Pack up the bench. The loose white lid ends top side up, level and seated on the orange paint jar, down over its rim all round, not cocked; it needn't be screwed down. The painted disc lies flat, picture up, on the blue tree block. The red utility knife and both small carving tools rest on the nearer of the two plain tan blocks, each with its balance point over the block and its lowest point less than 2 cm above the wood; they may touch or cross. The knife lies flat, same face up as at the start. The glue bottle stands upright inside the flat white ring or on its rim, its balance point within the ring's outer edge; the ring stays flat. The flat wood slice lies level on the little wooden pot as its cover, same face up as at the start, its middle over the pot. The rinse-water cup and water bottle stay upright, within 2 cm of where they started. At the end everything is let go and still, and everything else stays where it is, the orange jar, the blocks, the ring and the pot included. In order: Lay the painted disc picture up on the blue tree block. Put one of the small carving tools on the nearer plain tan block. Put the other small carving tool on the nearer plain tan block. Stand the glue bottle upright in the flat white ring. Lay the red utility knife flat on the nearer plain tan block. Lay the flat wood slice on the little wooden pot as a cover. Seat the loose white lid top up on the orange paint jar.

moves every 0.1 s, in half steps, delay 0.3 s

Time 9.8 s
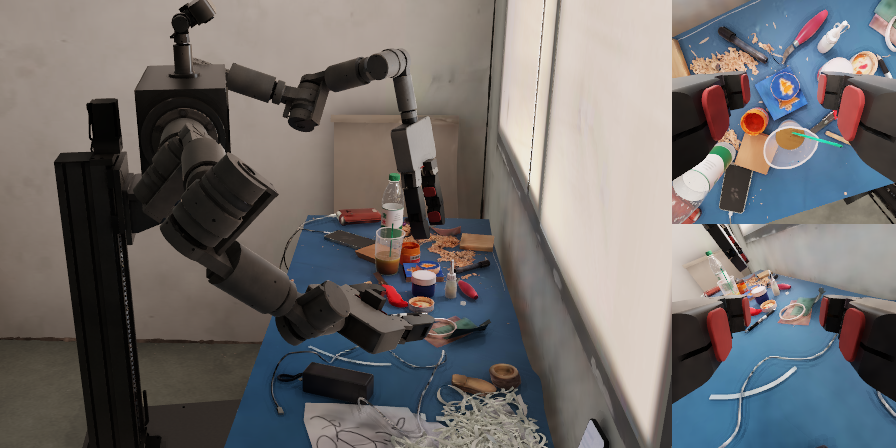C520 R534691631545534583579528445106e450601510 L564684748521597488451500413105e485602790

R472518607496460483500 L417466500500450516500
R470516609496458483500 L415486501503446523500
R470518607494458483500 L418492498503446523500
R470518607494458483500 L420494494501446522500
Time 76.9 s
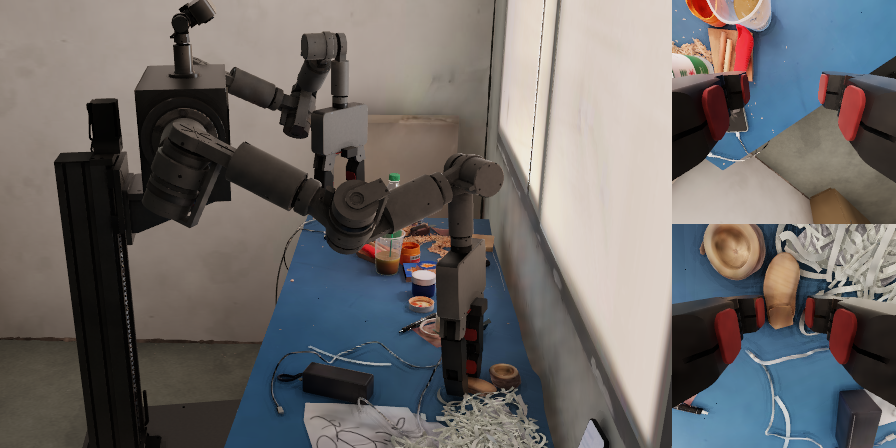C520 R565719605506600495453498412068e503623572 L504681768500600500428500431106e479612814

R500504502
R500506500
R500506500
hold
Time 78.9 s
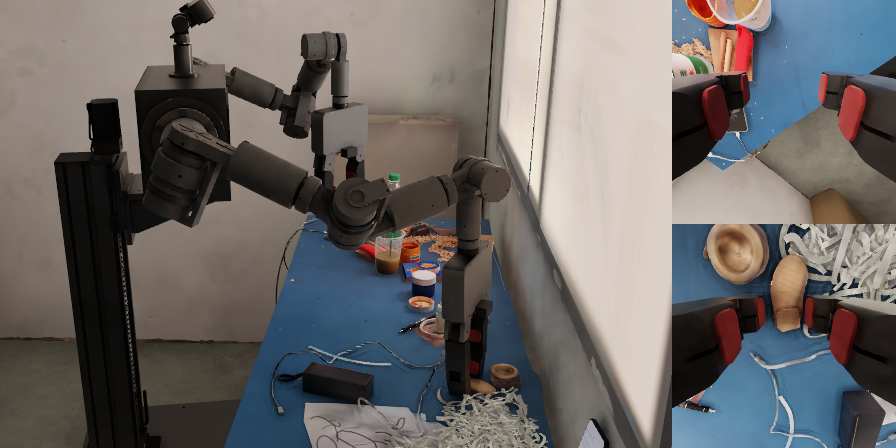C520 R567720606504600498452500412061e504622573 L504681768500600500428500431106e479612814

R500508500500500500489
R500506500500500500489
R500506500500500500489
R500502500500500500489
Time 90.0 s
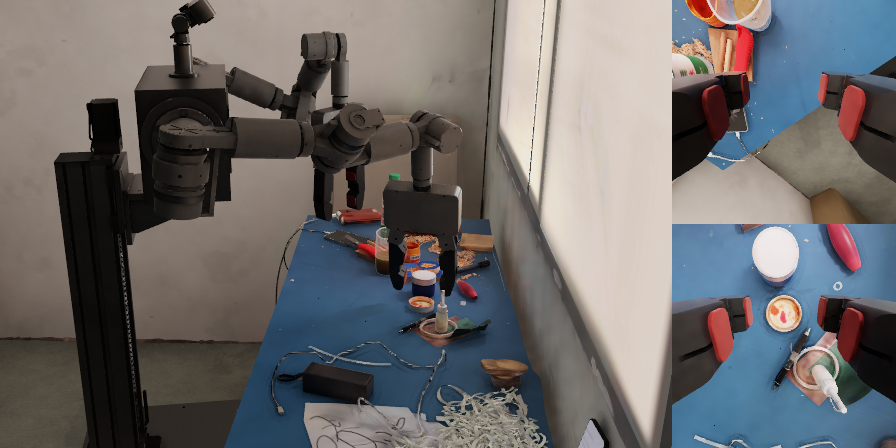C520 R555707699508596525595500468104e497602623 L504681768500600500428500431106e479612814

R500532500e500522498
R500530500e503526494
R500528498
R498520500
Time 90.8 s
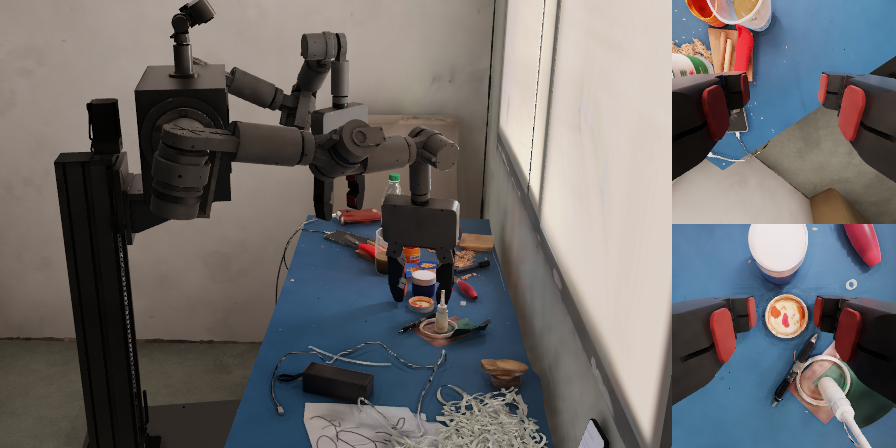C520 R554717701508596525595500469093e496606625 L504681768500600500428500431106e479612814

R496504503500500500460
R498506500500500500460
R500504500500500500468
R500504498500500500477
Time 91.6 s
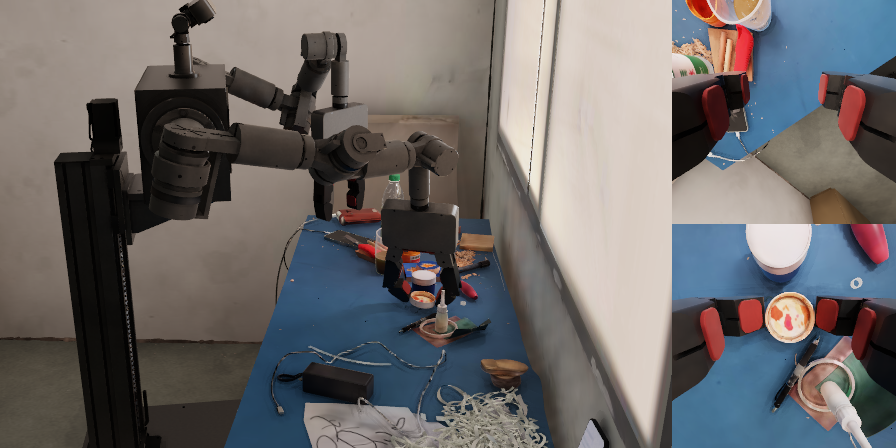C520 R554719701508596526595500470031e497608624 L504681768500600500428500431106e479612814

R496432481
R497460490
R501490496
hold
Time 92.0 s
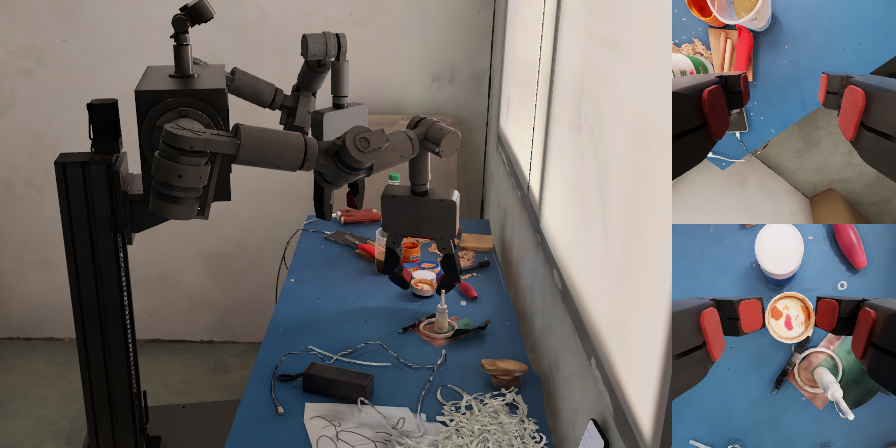C520 R553708699509596526595500470031e499609619 L504681768500600500428500431106e479612814

hold
hold
hold
R492470497514500498490 L497488492487492506500
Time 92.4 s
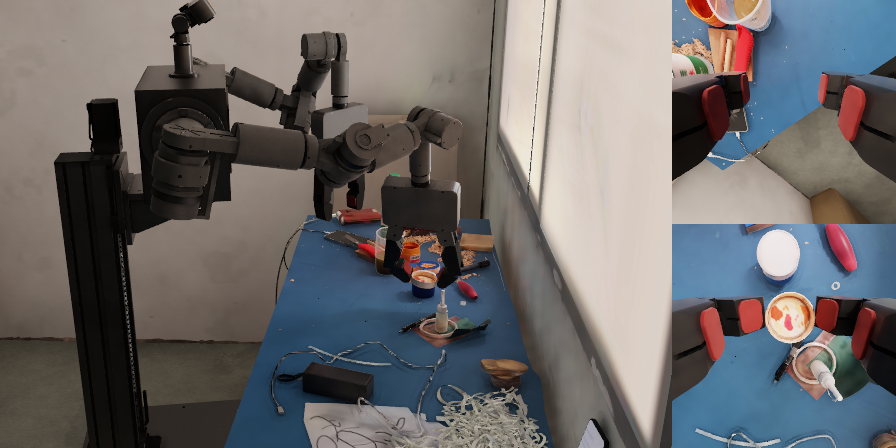C520 R554704698509596526595500469031e500608616 L504681768500600500428500431106e478612814

R485440492531500496490 L496478481474486511500
R472424484543500495490 L496468469462482515500
R465404493553498493490 L497462461453478520500
R458410495557500493490 L501460458449474524500
R455414502560500491490 L502462456447472523500
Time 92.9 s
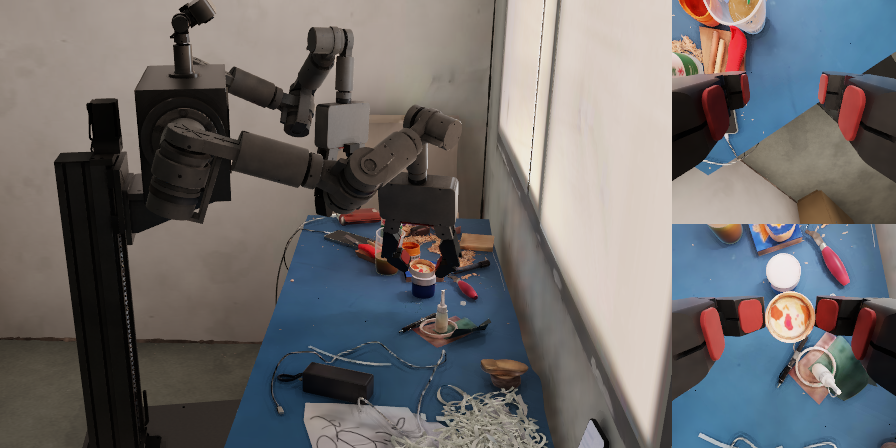C520 R552695698511591541595502470031e503619600 L504678765494599487433487427106e476613818

R448426514559500493490e414592364 L506466454447474523500
R447430518559500493490e396586382 L510468455447474523500
R444436525559500493490 L516468454449474522500
R446440529560500491490 L518472454449474524500
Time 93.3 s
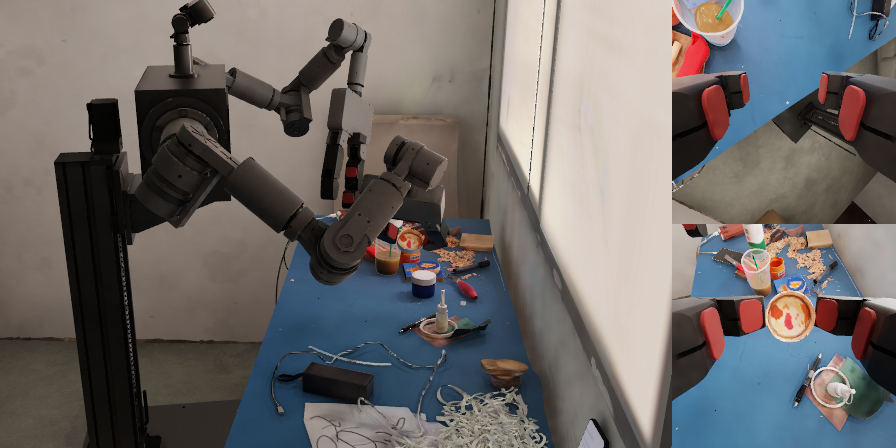C520 R543675699516565575596508473031e494640569 L504670756485585449453449428106e470618826

R441444535561500494490 L522476452449474524500
R441444537561500494490 L524478451447474523500
R450450532553500497490e381570562 L528480451447474523500
R458456529545500498490e404548573 L532482452447474523500
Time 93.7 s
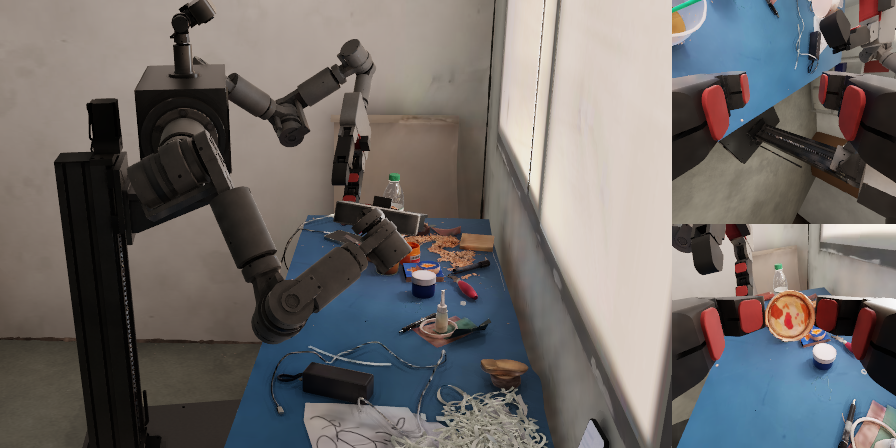C520 R530662706517525595597512480031e469659555 L508663746486556419477418448106e463629829

R476476515524500499490 L537484450449474524500
R496490503508500501490 L537484448449474524500
L532488456455478521500
L527490463460480517500
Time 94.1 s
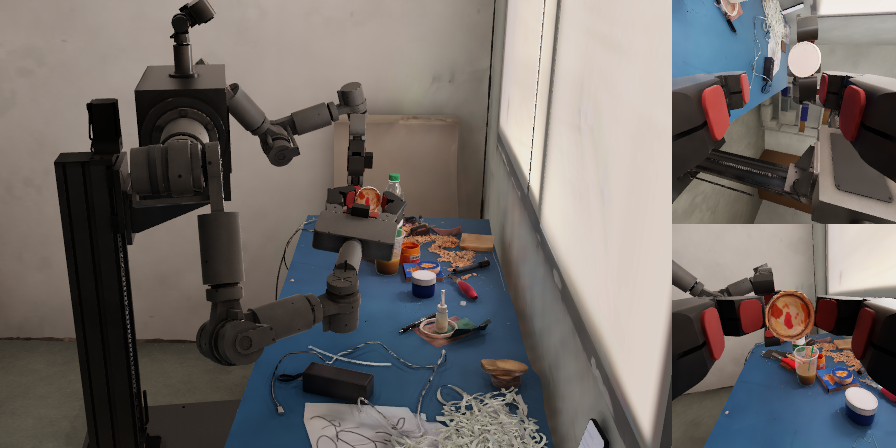C520 R519653713516490598598514486031e446673565 L515659736497519402500402481106e453645825

L513496479479490509500
L503500494496498503500
hold
hold
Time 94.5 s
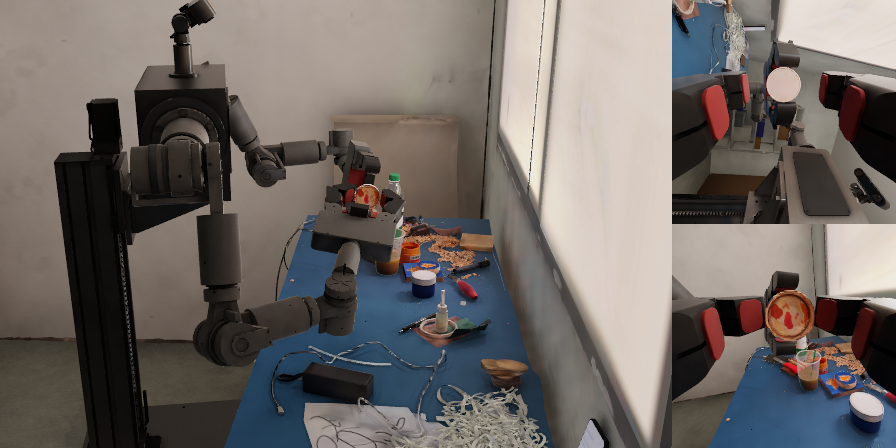C520 R518652713516488598598515486031e445674567 L521656727512489401515402513106e445659816

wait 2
L494496481500500500491
L489492460500500500491
L492494453500500500496
L496496451500500500493
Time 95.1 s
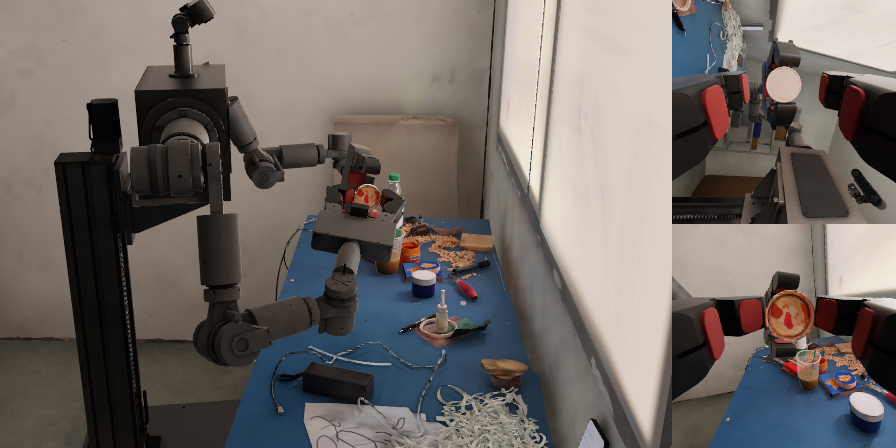C520 R519652713516488598598515486031e445674567 L521656726512488401514402514099e444660814

L500496456
L503494462
L503498478500500500460
L501500492500500502460
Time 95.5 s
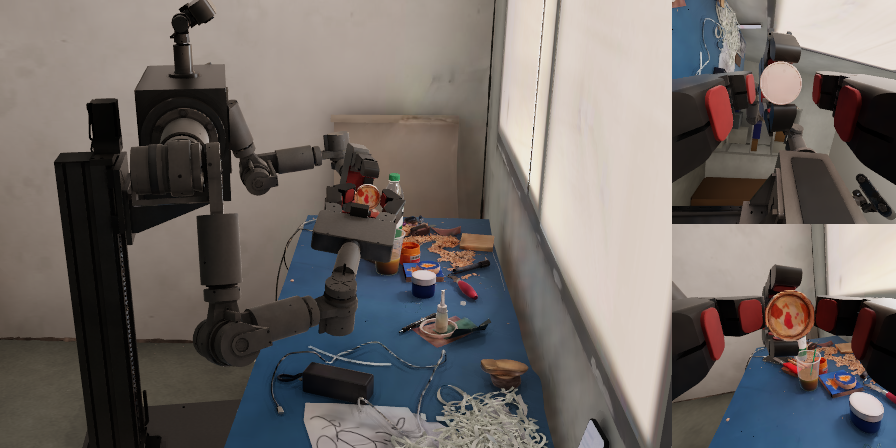C520 R519652713516488598598515486031e445674567 L520654717512488401514402514092e441664810

L501498494500500500460
R500500500500500500474 L503498492500500500460
R500500500500502500473 L501500490500500500462
R500500500500500500473 L501500492500500500462
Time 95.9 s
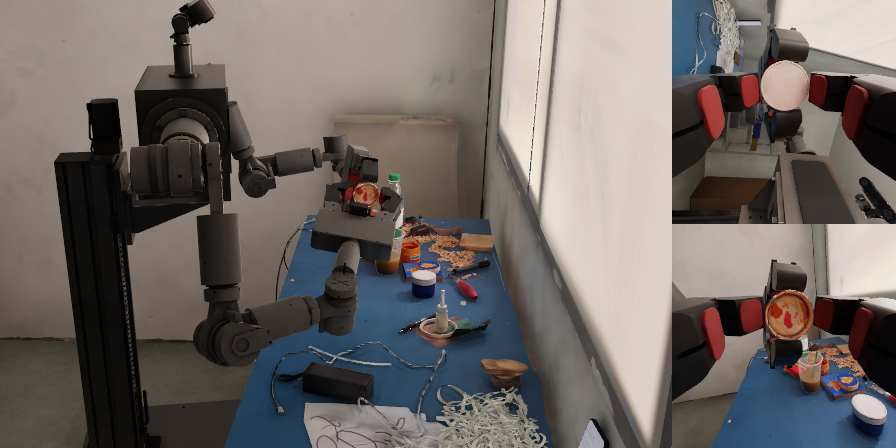C520 R518651713515488598598515486035e445674567 L520653712511488401514402513047e441665807

L501500496500500500463
hold
hold
hold
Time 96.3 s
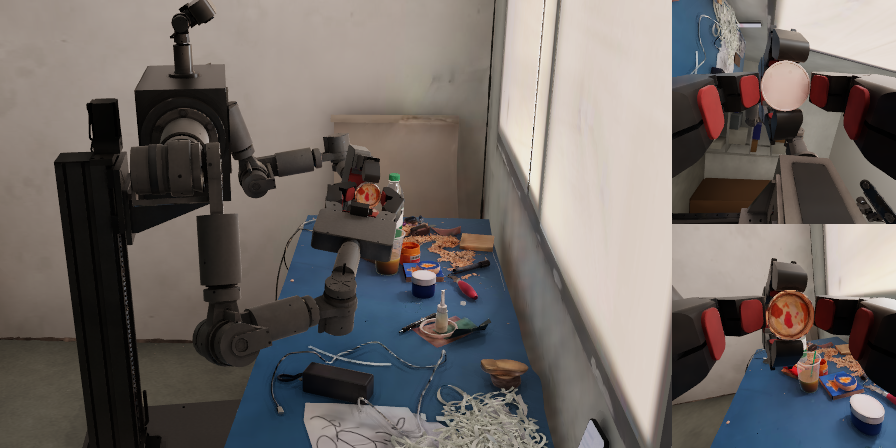C520 R519651713516487598598516486034e445674567 L521653711512488401514402513044e441665807

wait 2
R499502496500500500540
R497504492500500500540
R498502488500502498540
R498502484500500500537
R494504467500500500539
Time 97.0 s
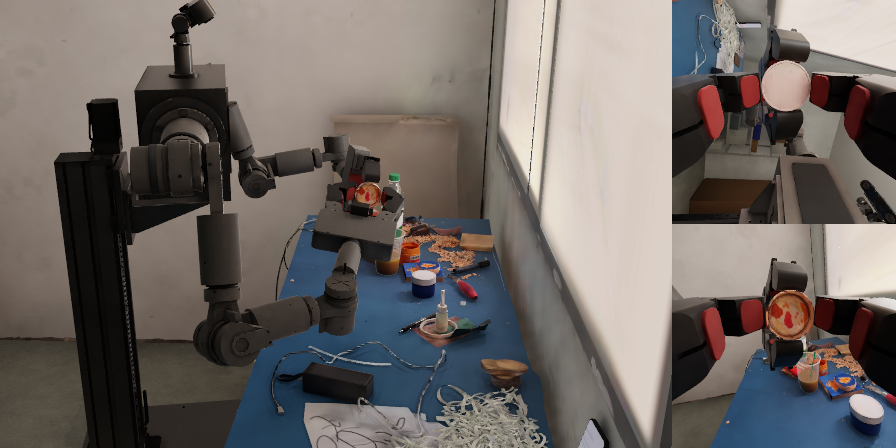C520 R519651713516488598598515485052e445674567 L521653711512488401514402513044e441665807

R492506453500500500511
R490508436 L506500519515494506490
R486510424 L513502538531488512490
R491518424491502505500 L519504555544484516490
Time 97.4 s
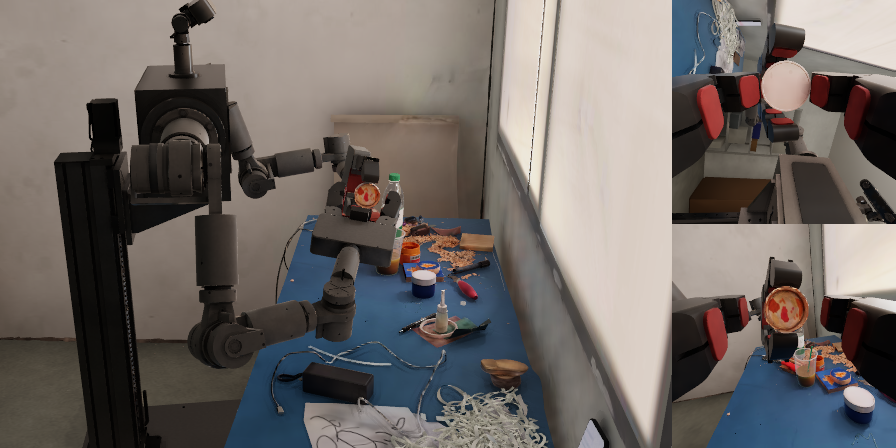C520 R518653707517488598598515485106e442673563 L520653710512488401515402514043e440665807

R499524431483504508500e490458406 L522506563552482517490
R517538444466510516500e526424376 L528508568554482519490
R530552455451514522500 L528506568554482517490
R531556464445514521500 L530506568554482517490
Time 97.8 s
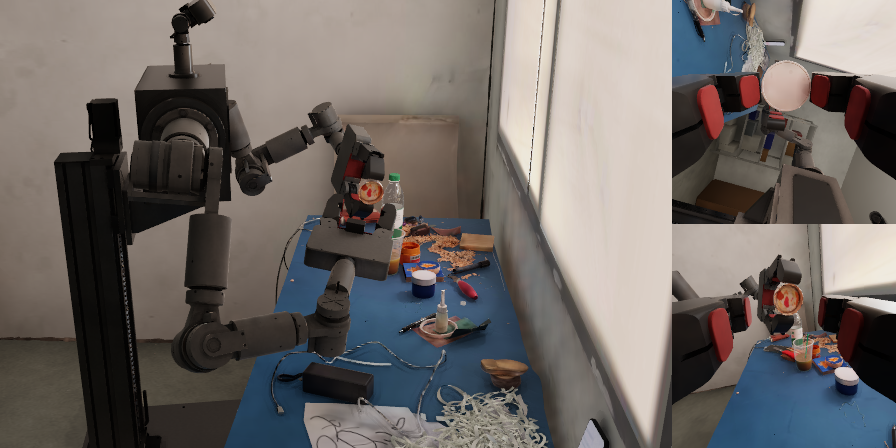C520 R516656692518493598597516484106e439668550 L523654719520514403524403491043e439661817

R541552465445514519500 L535510573554480517490
R545554463443516521500e664306464 L539512577554480517490
R554552456441520523500e652364527 L543516578554482517490
R560556453435520522500e657412584 L550520583556482517490
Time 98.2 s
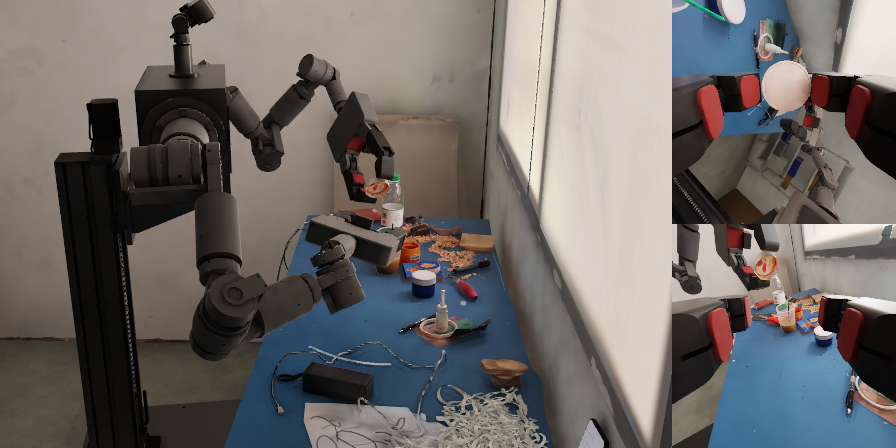C520 R522665683524528593592524469106e454646528 L528656733527554420540418459043e451642831

R558552459435518522500e655434629 L554522583556482517490
R542548471443514519500 L556530580552482517490
R529550481447512521500 L559534578549484514490
R525554481445514523500 L559536576547484514490e553438388
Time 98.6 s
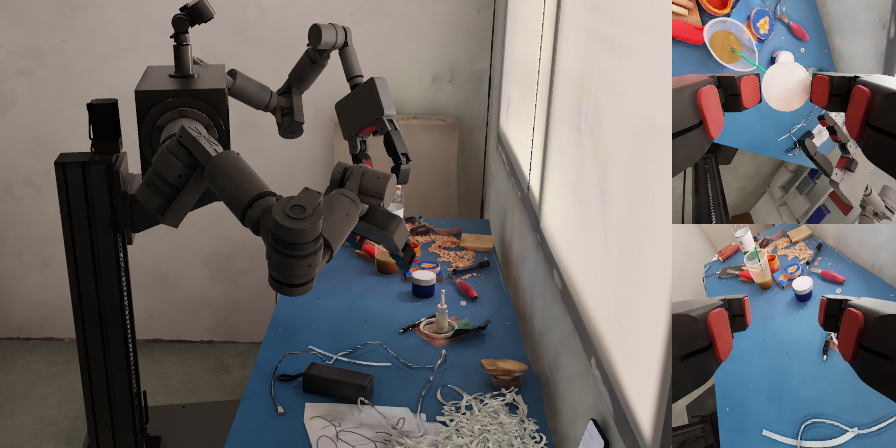C520 R530677676525567570583523449106e484622535 L537661750526584453557447437043e469616828

R522556483445512523500 L559540574546484516490e552466347
R523570481449512522500 L551556571543486513490
R518580488453510520500 L543568558537490513490
R509580495470508514500 L530584536523494507490e505520398
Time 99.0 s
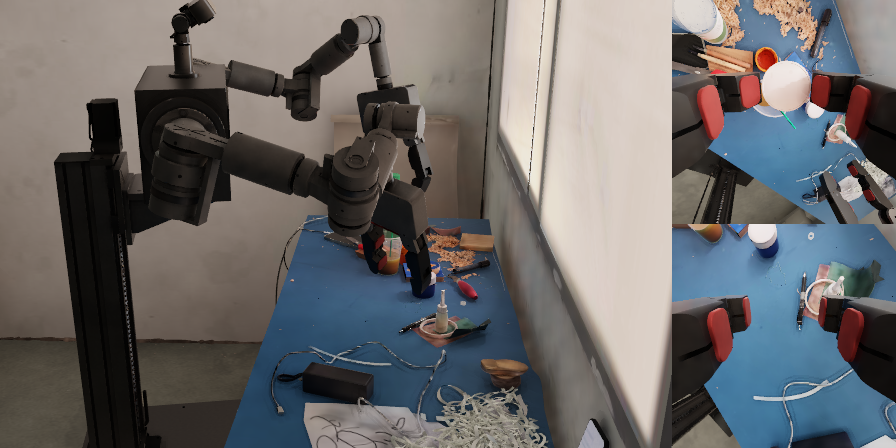C520 R537689670517592534573512433106e504611569 L550670767519598489570479432042e481600809

R502572500485504506500 L512602520513496506490
R500542498494500503500 L502600502
R500512498 L498590500
L492578497
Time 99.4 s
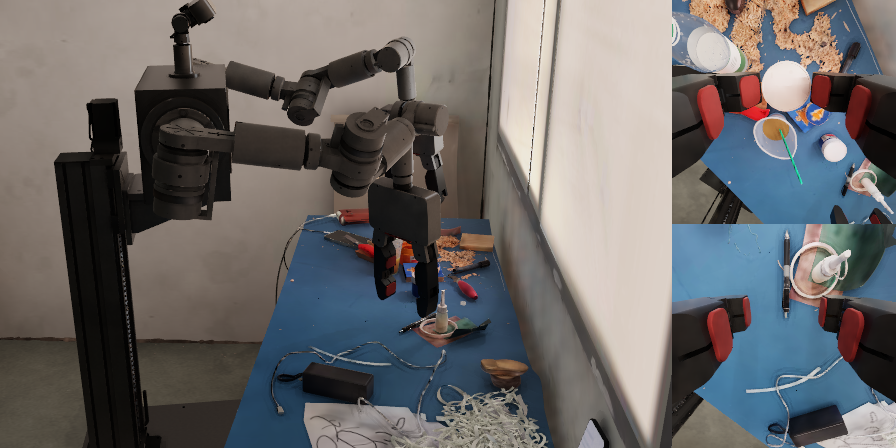C520 R540705668506600506567500426106e506606599 L558685776512599511575499434042e485601783

L493566495
L496536498
L500508500
hold
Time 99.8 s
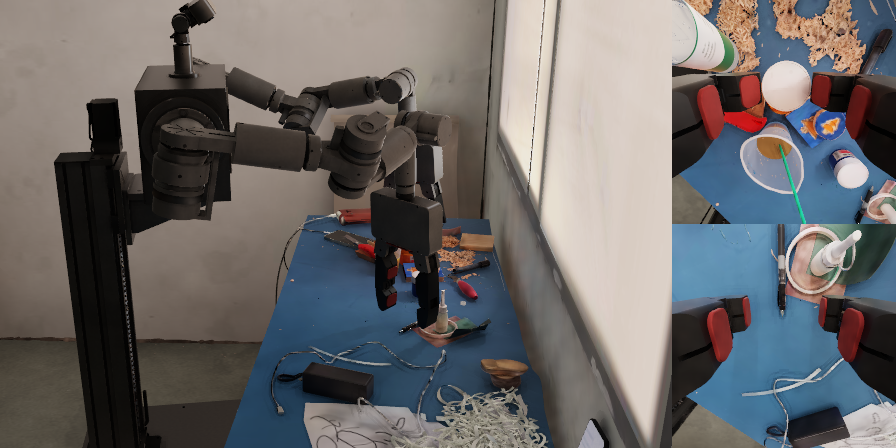C520 R541709666505600504567499426106e505607601 L558703776511599512576500435042e484611783

Le501500510
Le501500510
hold
hold
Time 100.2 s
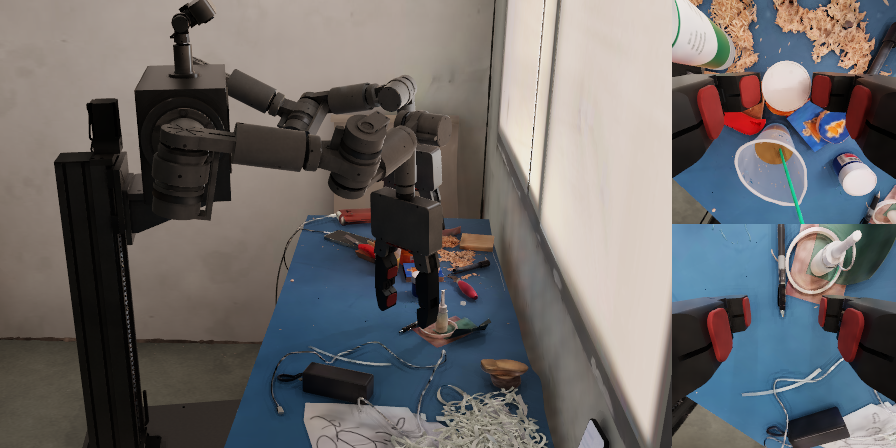C520 R541709666505600504567499426106e505607601 L557706775510599512576500435042e484614784

hold
hold
L483502488500502498490
L469504478
L473514487
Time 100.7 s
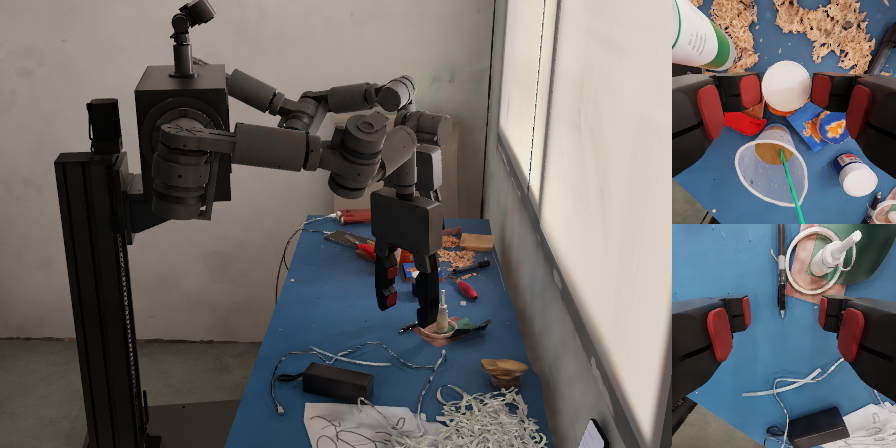C520 R541709666505600504567499426106e505607601 L557706775510599513576500435042e484614784

L490516499
L500508502
hold
hold
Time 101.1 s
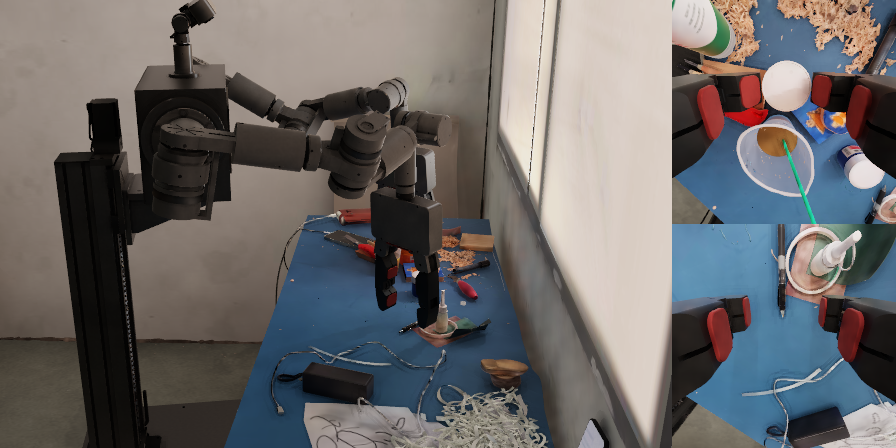C520 R541709666505600504567499426106e505607601 L553707772511599512575500434042e483620786

hold
L500502500
L500504500
L500504498
L500504500
L500506500
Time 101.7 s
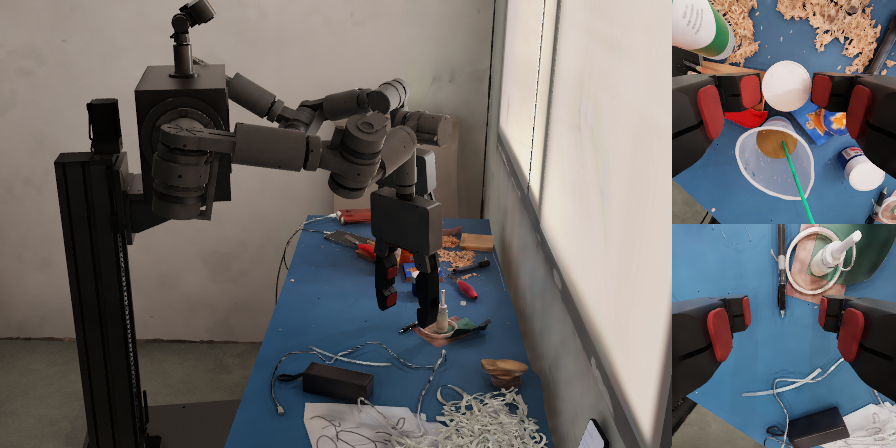C520 R541709666505600504567499426106e505607601 L554707772512599512575499434042e482620786

L500506498
hold
L500504500e502494512
L500504500e502494512
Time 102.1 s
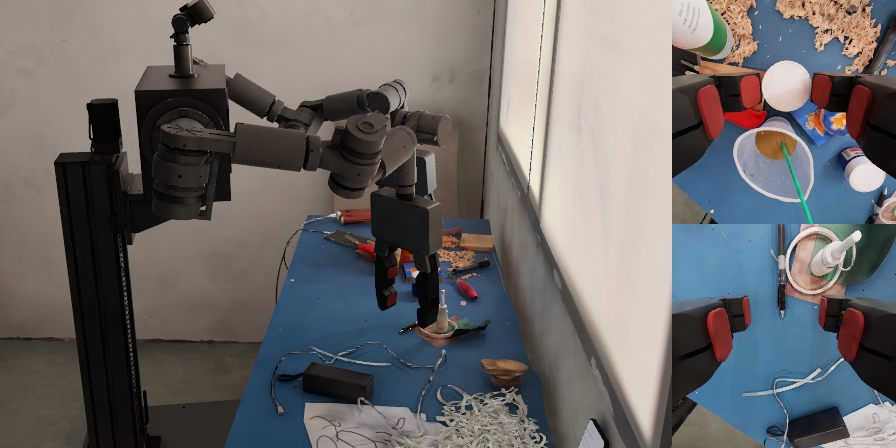C520 R541709666505600504567499426106e505607601 L554708772512599512575499434042e482620786

L498504500
L500506500
L500506502
L500504502
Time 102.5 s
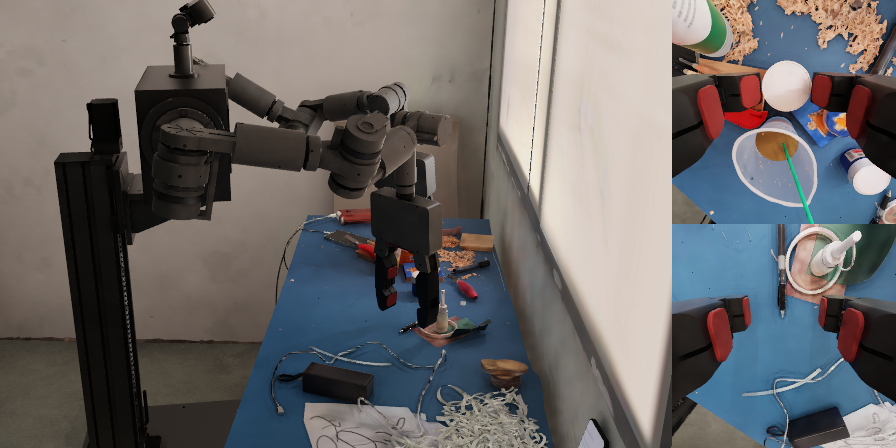C520 R541709666505600504567499426106e505607601 L553710772511599512575500434042e482620787

L500506500
L500506500
hold
L500502500
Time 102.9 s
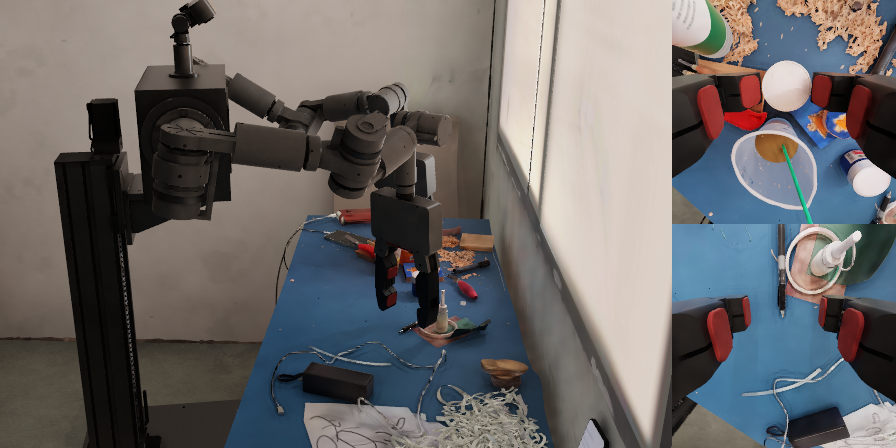C520 R541709666505600504567499426106e505607601 L553710772512599512575500434042e482620787

L500504500e501494508
L500506500e501494508
L500506500
L500504500500500500468
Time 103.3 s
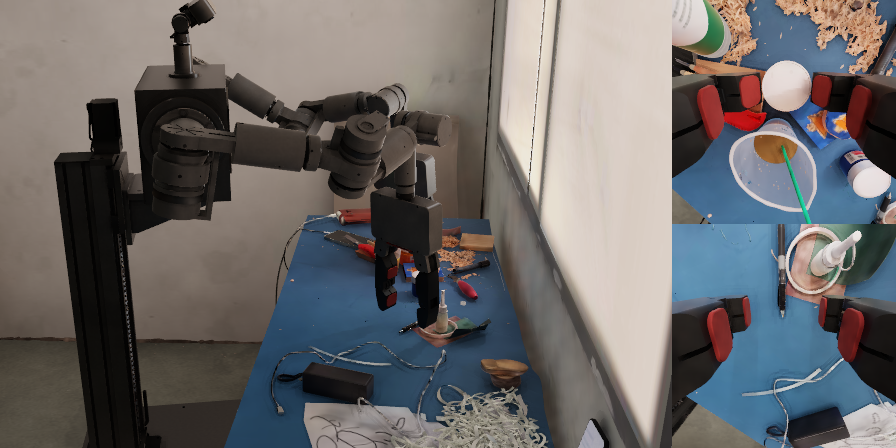C520 R541709666505600504567499426106e505607601 L554711772512599513575499434042e482621787

L500504500500500500468
L500506500500500500468
L500506500
L500500500
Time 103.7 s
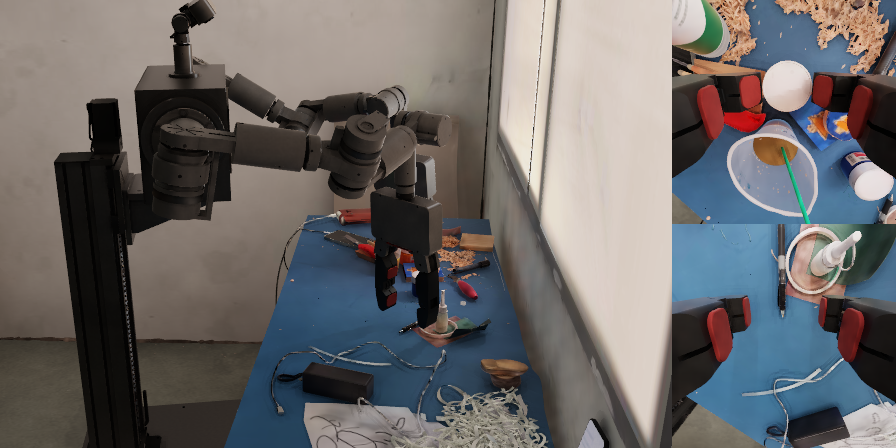C520 R541709666505600504567499426106e505607601 L554712772512598513575499434040e482620788

L500500500500500500471
L500502500500500500472
L500502500500500500472
L502498498500500500540
